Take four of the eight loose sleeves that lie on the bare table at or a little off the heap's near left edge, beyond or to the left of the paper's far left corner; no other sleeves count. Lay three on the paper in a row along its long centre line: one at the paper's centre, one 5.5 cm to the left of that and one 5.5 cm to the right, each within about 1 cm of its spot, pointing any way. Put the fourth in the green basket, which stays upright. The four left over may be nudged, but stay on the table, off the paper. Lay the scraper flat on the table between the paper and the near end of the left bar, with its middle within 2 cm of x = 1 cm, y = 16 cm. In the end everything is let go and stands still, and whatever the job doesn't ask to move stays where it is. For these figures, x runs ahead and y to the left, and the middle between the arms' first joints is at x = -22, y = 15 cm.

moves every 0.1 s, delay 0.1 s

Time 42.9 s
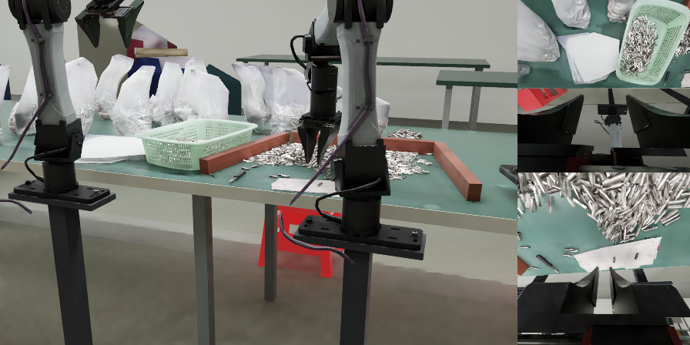C516 R526569526499600507585504448021 L409512571516588544594501465087

R446503546493529501500
R445509544493531502500
R444510546494532502500
R448514539495531501500
R452520532495529501500
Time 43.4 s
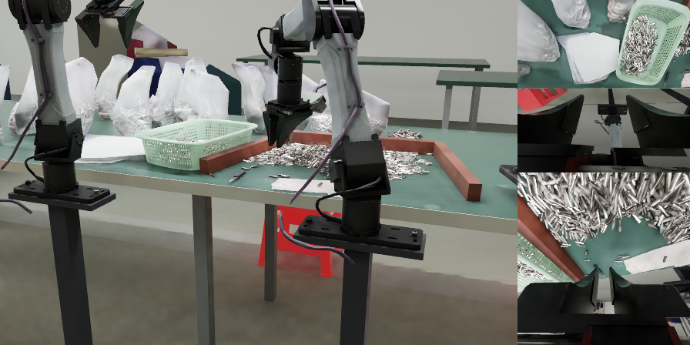C516 R507569547498600509567508426021 L409512571516588544594501465087

R468527511493524500500
R482531499493519500500
R492525493494513499500
R495521494495508499500
R494514498497505499500
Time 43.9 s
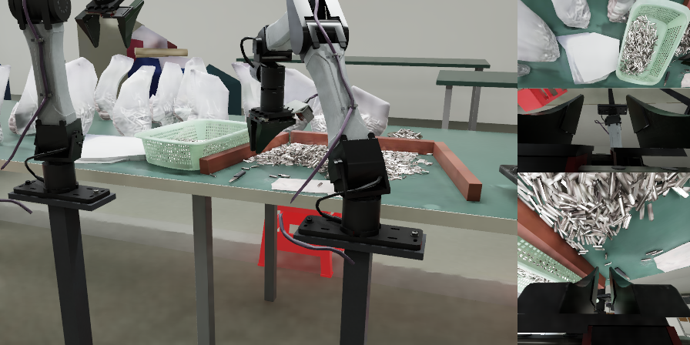C516 R498575552498600506549506413021 L409512571516588544594501465087

R494511499498503500500
R494512498497502499500
R495512497497501499500
R495512497497501499500
R495512497497501499500
R495512497497501499500
R495511497497501499500
R495511497497501499500
R495511497497501499500
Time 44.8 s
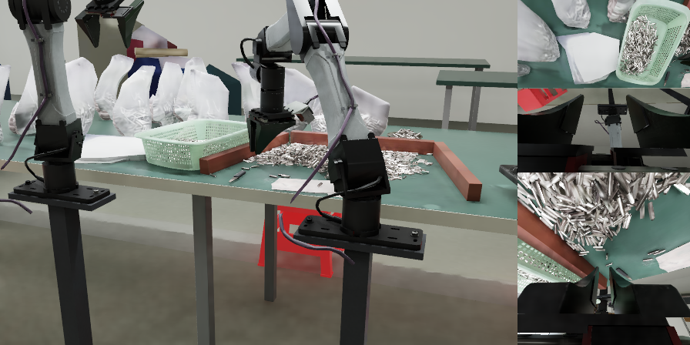C516 R498575552498600507547507412021 L409512571516588544594501465087

R495511497497501499500
R496511497497501499500
R496511497497501499500
R496511497497501499500
R496511497497501499500
R496511497497501499500
R496511497497500499500
R497511497497500499500
R498508498
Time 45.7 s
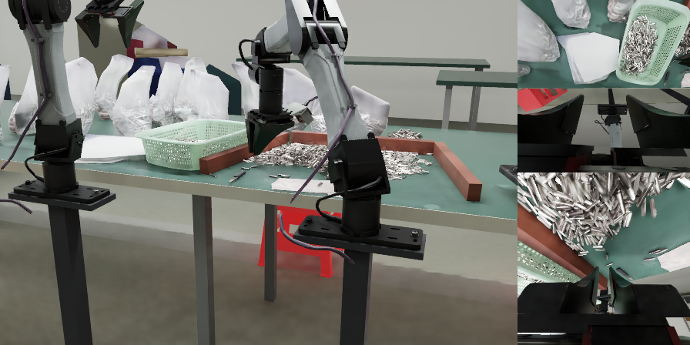C516 R497576552498600506547506412021 L409512571516588544594501465087

R499505499
R499504499
R500504499
R500504499
R501507499
R502509500498499499500
R504512500497499499500
R505514499496499499500
R505514499496499499500
R504512499497499499500
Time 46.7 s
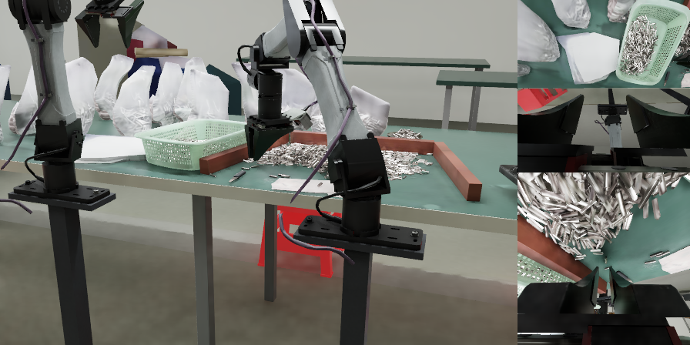C516 R497580551499600503547503412021 L409512571516588544594501465087

R503511498497498499500
R503512498497498499500
R503513498496498499500
R503514498496498499500
R503514498496498499500
